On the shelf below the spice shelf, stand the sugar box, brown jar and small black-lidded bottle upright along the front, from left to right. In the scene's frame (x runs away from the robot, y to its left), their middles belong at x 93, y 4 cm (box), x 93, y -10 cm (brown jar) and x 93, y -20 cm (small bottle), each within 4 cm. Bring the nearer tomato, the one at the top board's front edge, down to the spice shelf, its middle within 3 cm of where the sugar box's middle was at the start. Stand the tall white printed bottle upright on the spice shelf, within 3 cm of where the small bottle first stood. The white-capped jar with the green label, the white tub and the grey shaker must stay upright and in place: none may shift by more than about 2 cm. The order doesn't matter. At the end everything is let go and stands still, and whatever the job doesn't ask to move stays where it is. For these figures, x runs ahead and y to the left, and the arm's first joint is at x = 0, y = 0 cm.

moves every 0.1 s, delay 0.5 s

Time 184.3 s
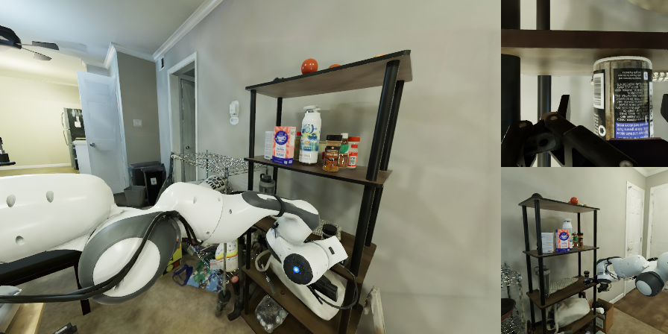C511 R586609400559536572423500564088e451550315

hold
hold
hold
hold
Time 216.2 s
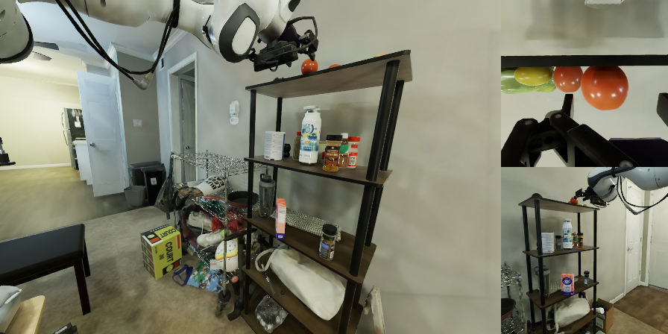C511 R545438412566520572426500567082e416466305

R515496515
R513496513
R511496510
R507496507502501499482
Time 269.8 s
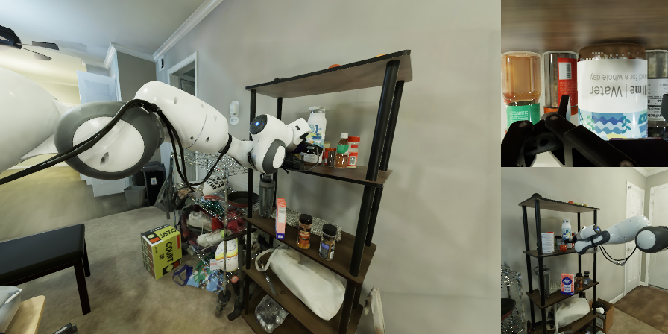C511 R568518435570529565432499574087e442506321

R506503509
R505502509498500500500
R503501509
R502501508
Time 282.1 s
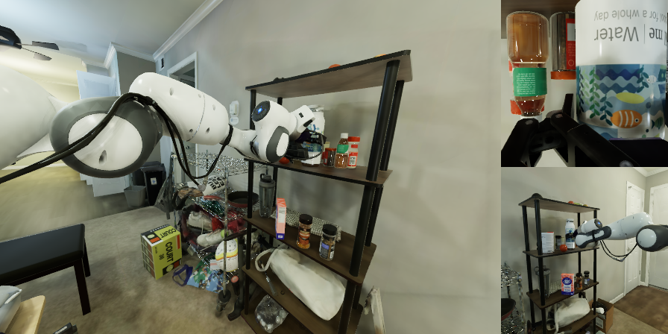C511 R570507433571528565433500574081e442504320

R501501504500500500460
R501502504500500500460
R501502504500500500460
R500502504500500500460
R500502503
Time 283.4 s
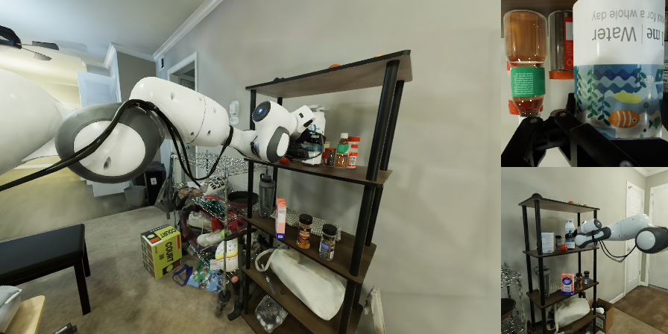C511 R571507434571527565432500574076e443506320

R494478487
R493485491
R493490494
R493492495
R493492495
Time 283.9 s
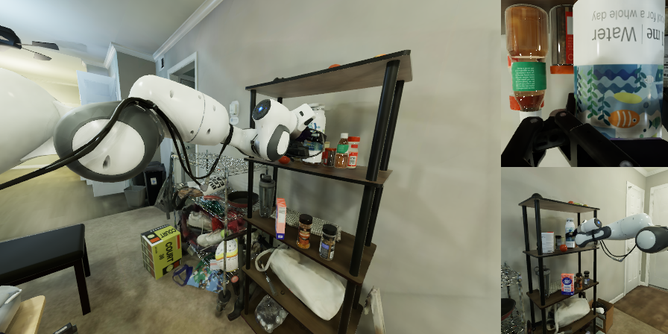C511 R571504433571527565433500574076e443505320

R493491494
R494490494
R494489494
R494488494
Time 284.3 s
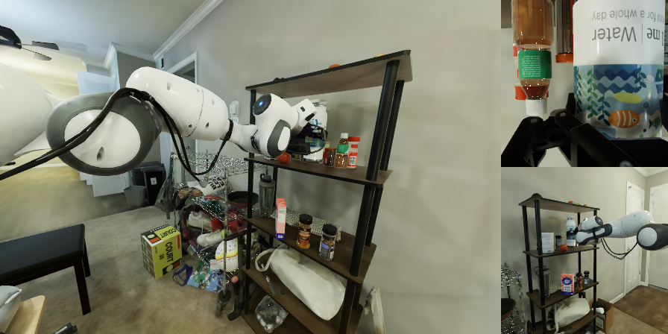C511 R571503432571527565433500574076e442503319

R494488494
R494488494
R494490495
R495496496
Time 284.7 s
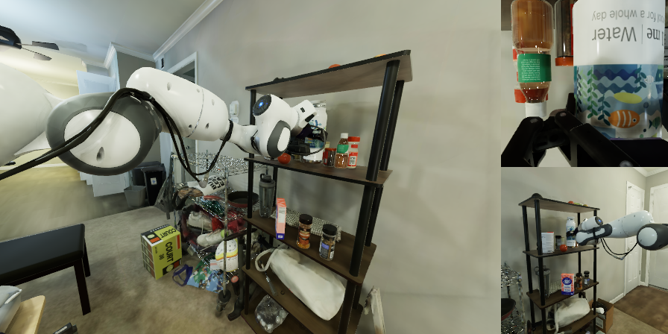C511 R571503432571527565433500574076e442502319

R496504498
R497511499
R499514500
R499511500
R500507499
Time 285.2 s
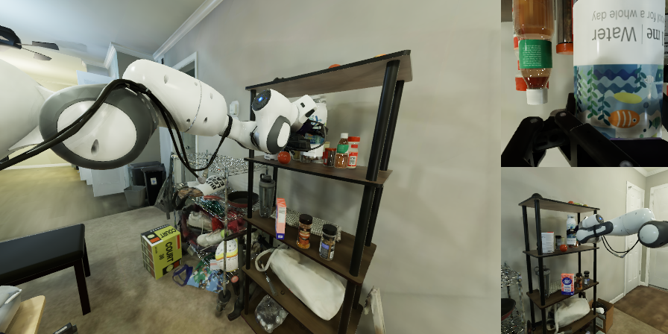C511 R570498431571526565433500574076e442500318

R500504499
R500503499
R500503499
R500503500
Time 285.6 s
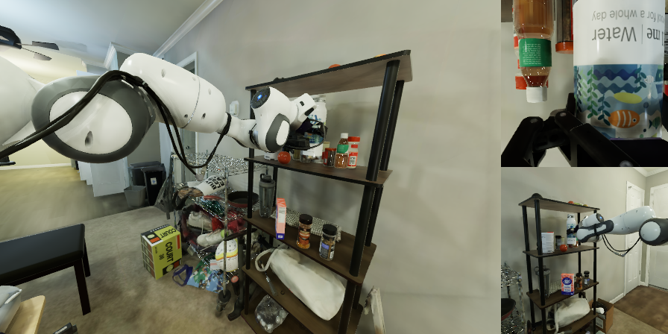C511 R570499431571528565433500574076e441498318

R500503500
hold
hold
hold
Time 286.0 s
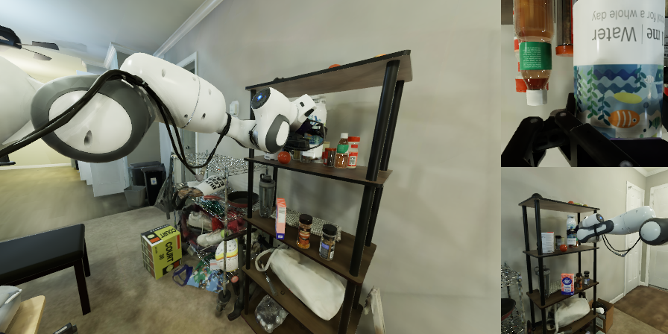C511 R569500430571528565433500574076e441498317

R500500492
R499499485501501499490
R500498475500503500490
R500498468500504500490
R503497460499505501490
R506498453499506501490
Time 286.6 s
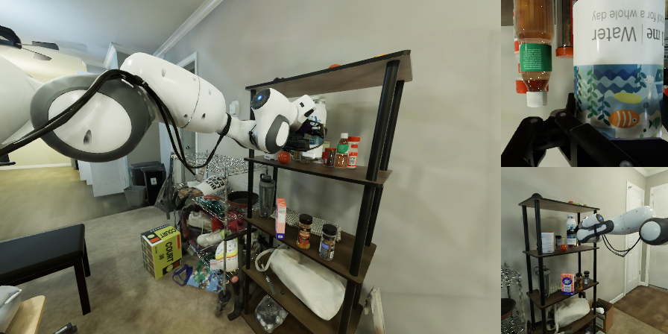C511 R569500430571528565432500574076e441497317

R506499460500505502490
R510500459500506502490
R514501459500506502490
R514501466501505502490
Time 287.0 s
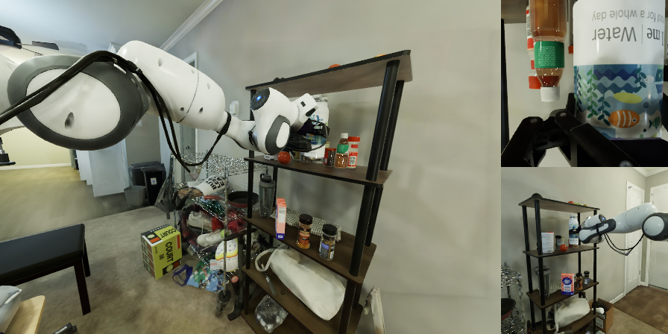C511 R570499424573526563434501575076e440492314

R518500464501506502490
R521499462502506501490
R518499469502505501490
R522499467502506501490
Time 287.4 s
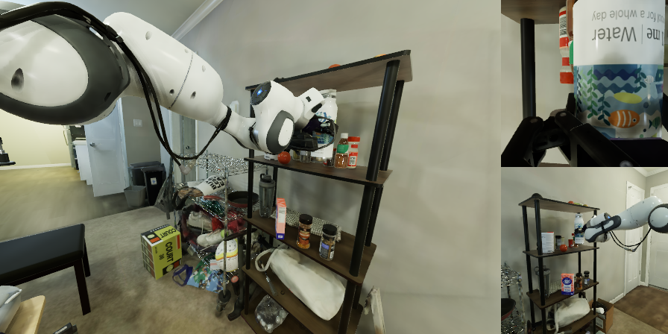C511 R573498412576527559438502578076e439486309

R523499469502506501490
R519499477502504501490
R514506486502503501490
R509514494
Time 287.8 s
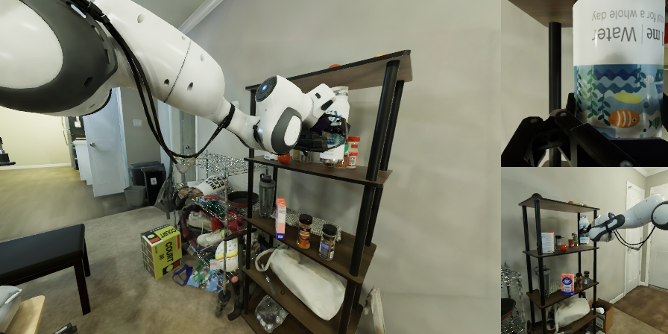C511 R579498401579528555442502581076e439484305

R506520500
R505522503
R506518502
R506515502
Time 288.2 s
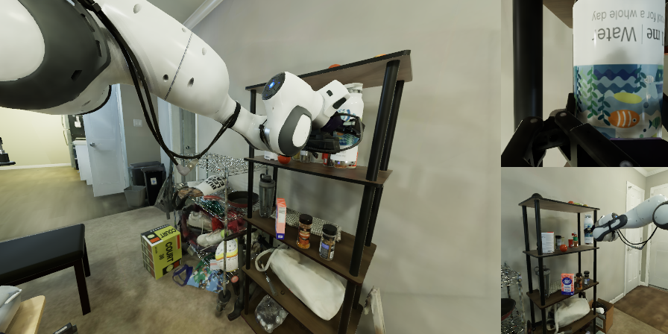C511 R584498393581528552445502584076e440484303

R507512501
R507511501
R507510501
R507510501
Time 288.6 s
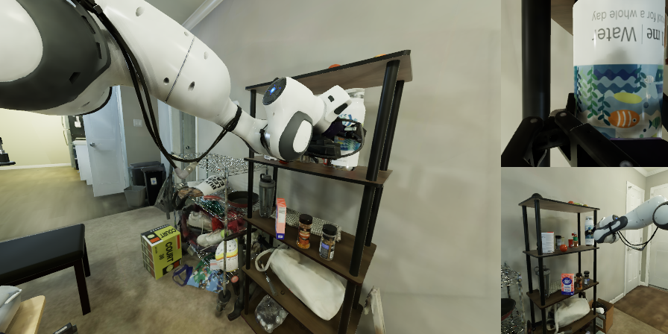C511 R584503393580529552445502584076e441484303

R507509501
R507509501
R507508501502501500514
R507508501502501500512
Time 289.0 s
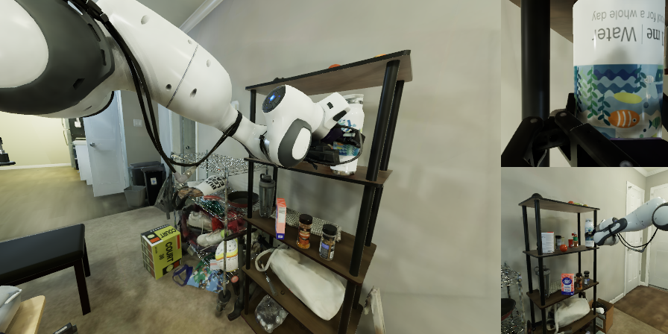C511 R584507393580529552445502584076e441485303

R507508501502501500512
R507509501502501500507
R507511501
R507512501
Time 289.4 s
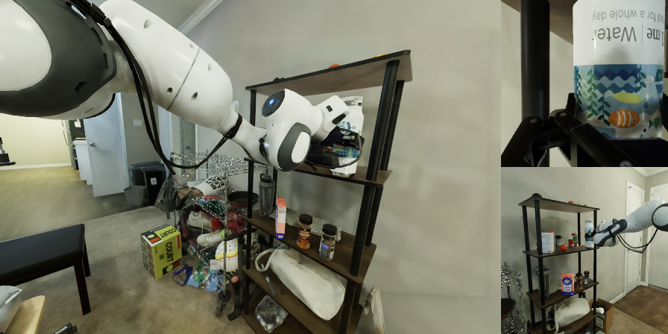C511 R584507393581528552445502584076e441485303

R507512501
R507513501
R507511501
R507509501
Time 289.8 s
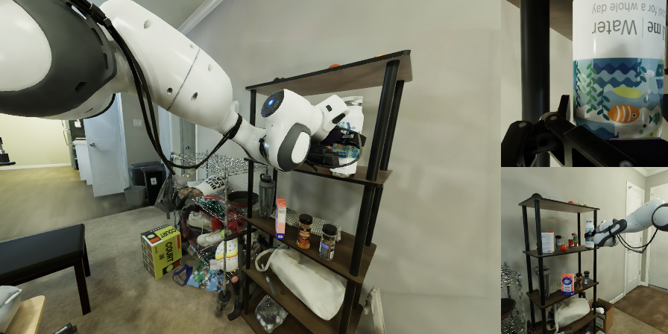C511 R584506393581527552445502584088e441485303

R507507501
R506506501
R506506501
R506506501
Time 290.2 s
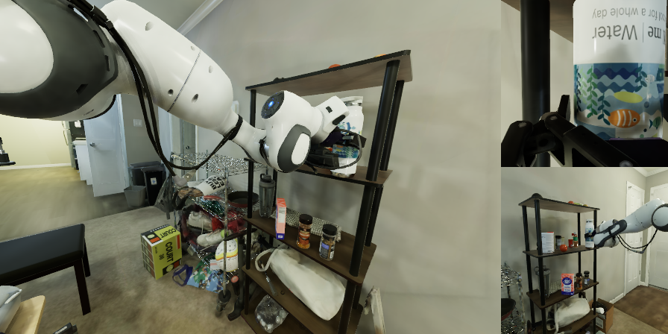C511 R584508393581527552446502584088e442485303

R506506501
R506506501
R506505501
R506503502
R505501502
R504499502
R503498502
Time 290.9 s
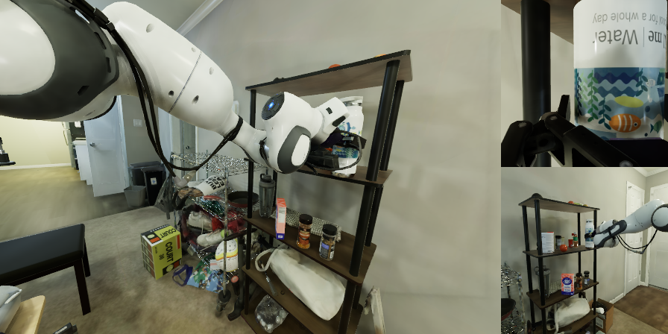C511 R584509393581527552446501584088e442486304

R502498502
R502498501
R502499501
R502499501
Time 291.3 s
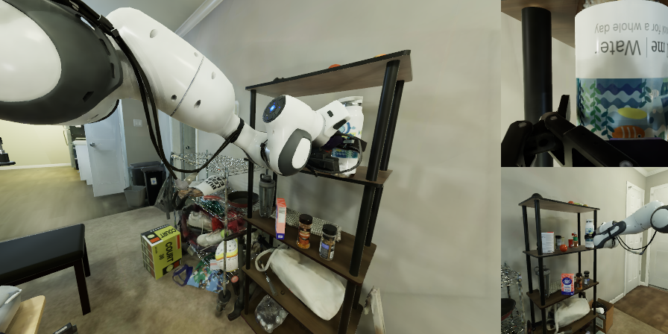C511 R585510393581528552446500584088e442487304

R501500501
R501500501
hold
hold
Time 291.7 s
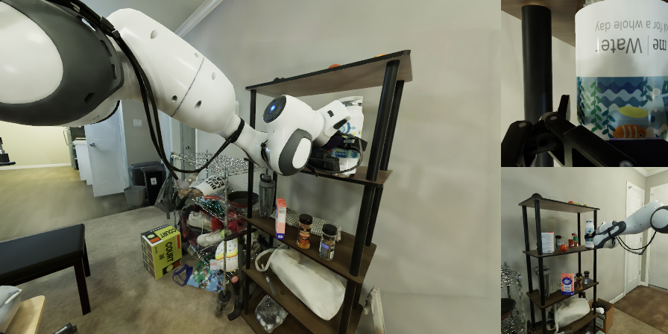C511 R585510393581527552446500584088e443487304

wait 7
R494498498
R487497494
R481496490
R474497486
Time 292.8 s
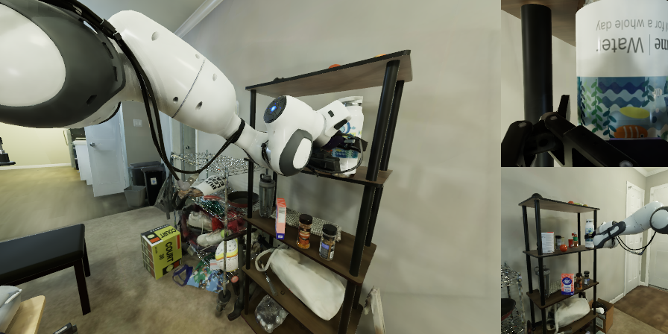C511 R586509393581527552446500584088e443487304

R467496481
R461495477498500503500
R459496474498500503500
R460497474498500504500
R462499475498500504500
R468502478498500504500
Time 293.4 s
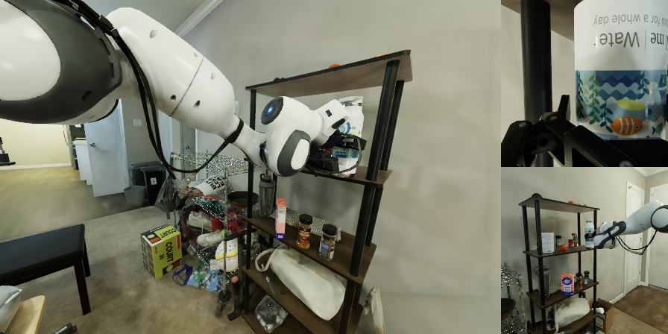C511 R583508392582524552446500584088e441485303

R471503480498500503500
R474503482498500503500
R476503484
R477502484
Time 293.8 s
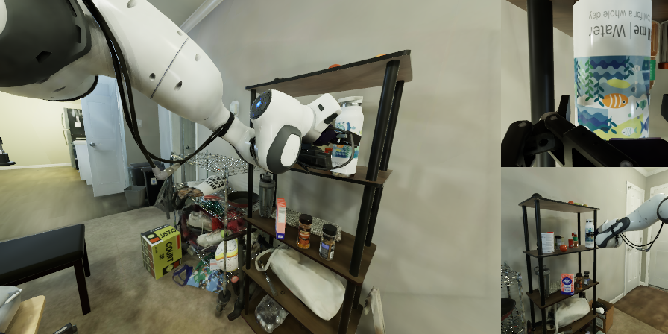C511 R576505388582524552446500584088e436478300

R478501485
R478501485
R480502486
R482502487
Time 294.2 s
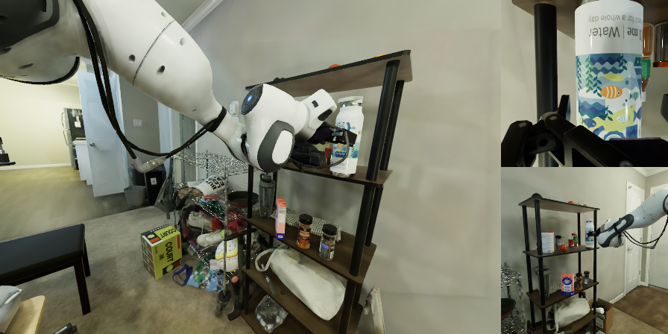C511 R572505385582525552446500584088e433474298

R485503489
R486503490
R487503490
R488502491
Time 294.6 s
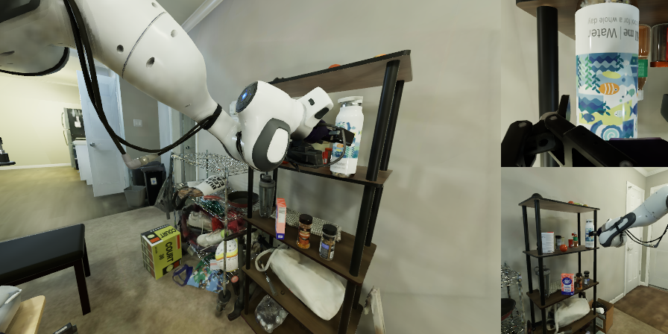C511 R570504384582526552446501584088e431471297

R488502491
R488502491
R488502491
R488502491
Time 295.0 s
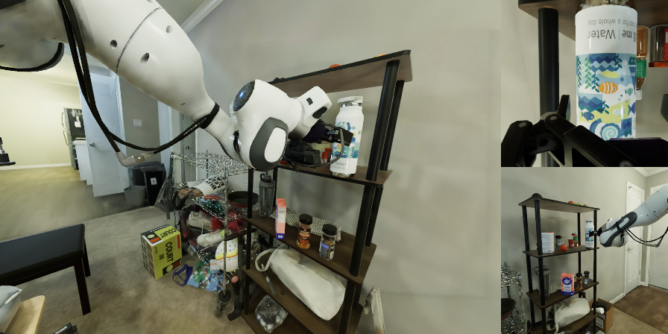C511 R569504383581526552446501584088e430471296

R488501491
R489503492
R491505494
R493507496
R495509497
R496509497
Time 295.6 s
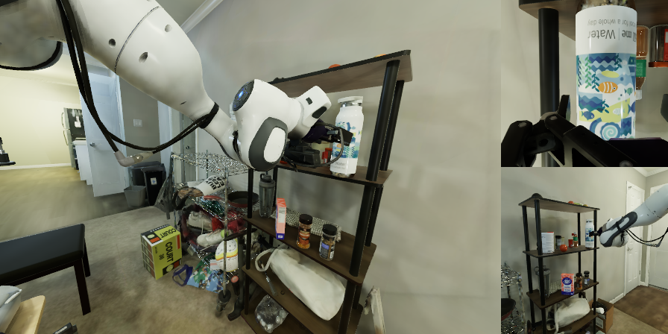C511 R568504382582526552446501584088e429470296

R496508497
R496508497
R496507497
R496507498
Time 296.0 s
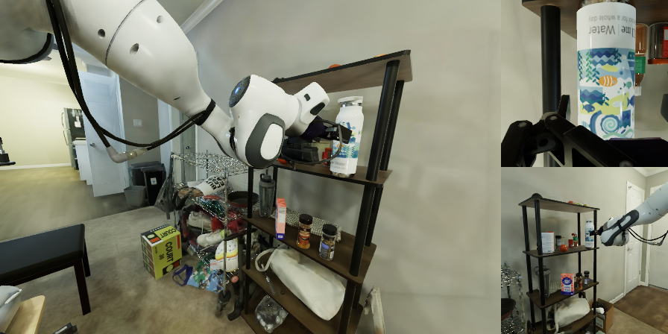C511 R567503382582526552446501584088e428469295

R496507498
R496507498
R496508498
R496508498
R497507498
R497505498
R497504498
R497504498
R497504499
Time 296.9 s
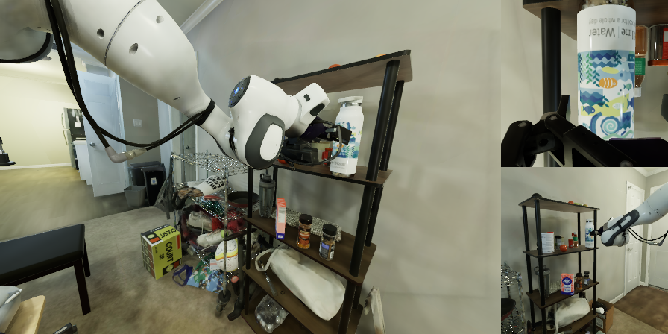C511 R567504381581527552446501584088e428469295

R498505499
R498504499
R498503499
R498503499
R498503499
R498503499
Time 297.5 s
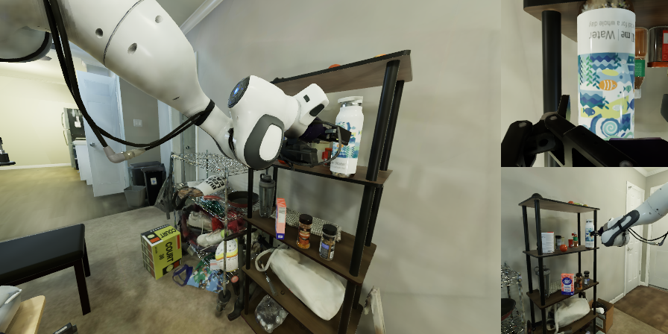C511 R566504381581527552446501584088e428468294

R499503499
R499503500
R499502500
R499502500
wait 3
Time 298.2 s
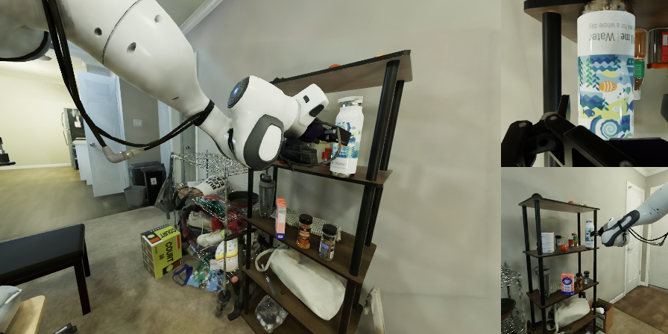C511 R566504381581527552446501584088e428468294

hold
hold
hold
hold
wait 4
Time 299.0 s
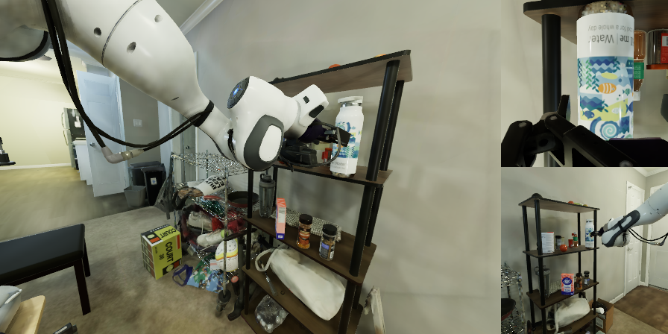C511 R566505381581527552446500584088e428468294

hold
hold
hold
hold
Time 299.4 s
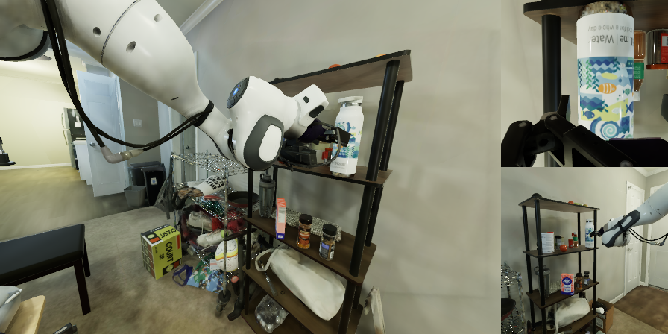C511 R566505381581527552446500584088e428468294

done
